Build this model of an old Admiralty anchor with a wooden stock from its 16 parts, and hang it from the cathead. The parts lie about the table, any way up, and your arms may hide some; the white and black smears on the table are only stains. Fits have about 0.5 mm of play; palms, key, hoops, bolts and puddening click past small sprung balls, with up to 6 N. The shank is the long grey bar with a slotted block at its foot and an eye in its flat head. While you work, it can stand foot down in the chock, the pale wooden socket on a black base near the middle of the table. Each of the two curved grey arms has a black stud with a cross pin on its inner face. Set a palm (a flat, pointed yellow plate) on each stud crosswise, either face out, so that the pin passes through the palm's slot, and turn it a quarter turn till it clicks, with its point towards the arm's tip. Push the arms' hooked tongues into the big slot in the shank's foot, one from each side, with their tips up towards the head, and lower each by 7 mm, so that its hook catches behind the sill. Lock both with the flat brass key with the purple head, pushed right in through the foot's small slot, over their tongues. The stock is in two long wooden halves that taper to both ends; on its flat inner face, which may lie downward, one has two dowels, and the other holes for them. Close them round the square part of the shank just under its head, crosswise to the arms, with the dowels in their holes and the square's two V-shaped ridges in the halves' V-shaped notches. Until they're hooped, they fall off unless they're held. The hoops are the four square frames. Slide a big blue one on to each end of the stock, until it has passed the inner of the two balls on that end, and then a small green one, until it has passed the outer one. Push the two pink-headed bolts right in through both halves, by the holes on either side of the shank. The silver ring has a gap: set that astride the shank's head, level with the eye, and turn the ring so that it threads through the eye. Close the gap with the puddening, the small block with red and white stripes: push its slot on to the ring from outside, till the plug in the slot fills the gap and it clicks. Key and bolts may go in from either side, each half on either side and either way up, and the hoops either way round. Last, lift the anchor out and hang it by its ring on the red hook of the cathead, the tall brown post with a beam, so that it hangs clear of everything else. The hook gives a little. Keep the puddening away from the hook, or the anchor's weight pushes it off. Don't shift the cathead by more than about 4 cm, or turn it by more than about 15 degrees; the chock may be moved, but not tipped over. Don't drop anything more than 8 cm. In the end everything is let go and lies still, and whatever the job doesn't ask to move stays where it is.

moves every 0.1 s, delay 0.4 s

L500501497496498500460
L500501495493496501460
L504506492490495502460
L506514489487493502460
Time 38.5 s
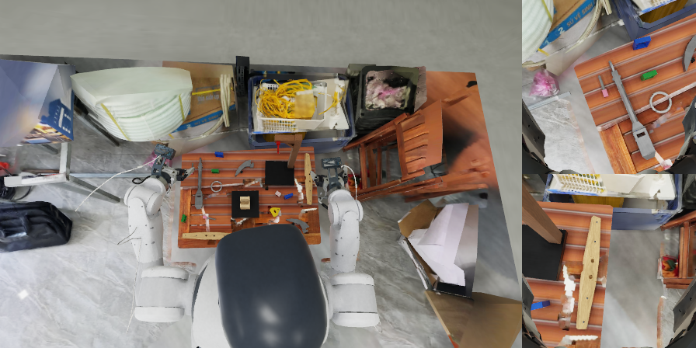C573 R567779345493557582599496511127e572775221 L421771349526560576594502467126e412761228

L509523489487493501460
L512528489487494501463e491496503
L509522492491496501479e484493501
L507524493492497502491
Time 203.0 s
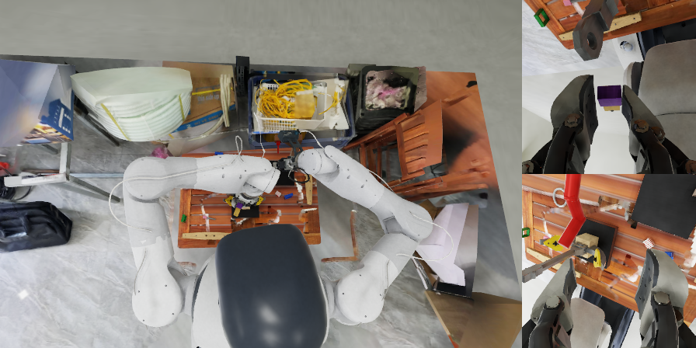C573 R518765342456586526589539524055e610718280 L480763306471595486590523464021e429670300

L485481535509488503490
L494493528505490500490
L507511519498494493490e504508506
L517524514493497486490e502517511
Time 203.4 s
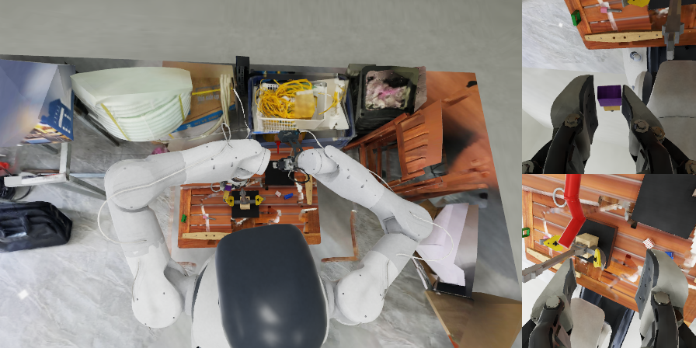C573 R518765342456586526589539524055e610718280 L470749319466594493593532481021e427658293

L511518509495499491490
L512519505496499493490
L519524504495499491490
L522530504494499490490e510520512
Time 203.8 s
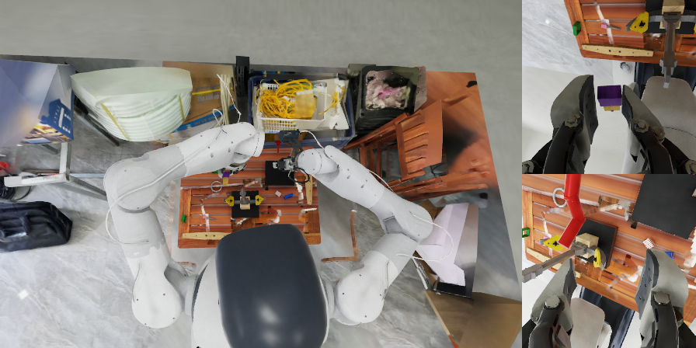C573 R518765342456586526589539524055e610718280 L470749330473596492596527493021e429657293

L522530504494499490490e512519510
L518530504495500492490
L518531503495499492490
L520532502495499491490
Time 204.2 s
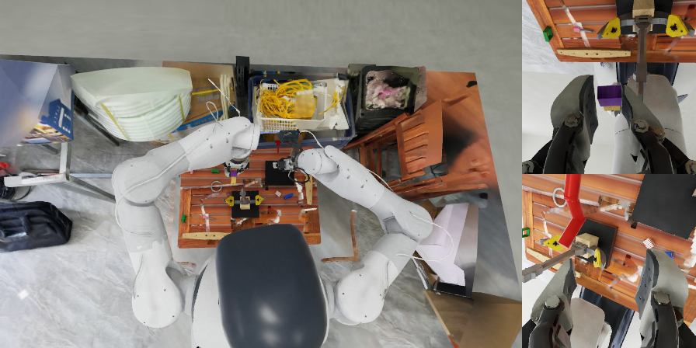C573 R518765342456586526589539524055e610718280 L477758332486598485599513493021e429665298

L520532502495499491490
L519532501494499491490
L516533501494499490490
L513535500494499490490
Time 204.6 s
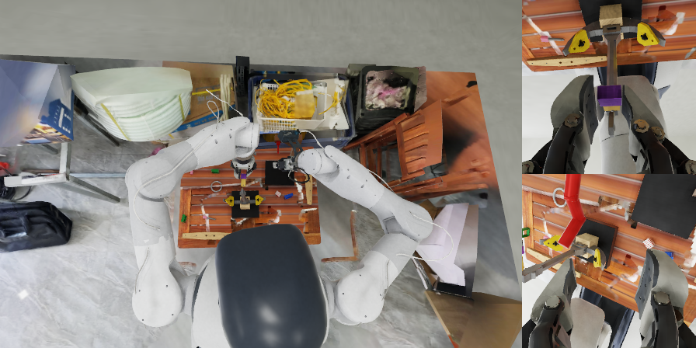C573 R518765342456586526589539524055e610718280 L485770334498597478600500493021e433675302

L512535500494499490490
L504534503495498496490
L494534505497497502490
L491532506498498504490
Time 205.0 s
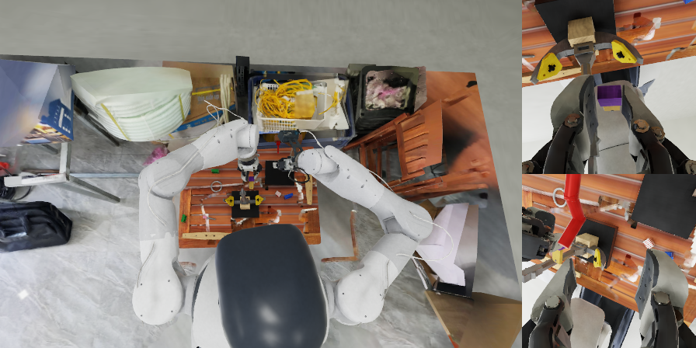C573 R518765342456586526589539524055e610718280 L492784335512595470599486494021e435687304

L486530505499498505490
L484526505500498507490
L484521503500498507490
L488516502500498505490e505515497
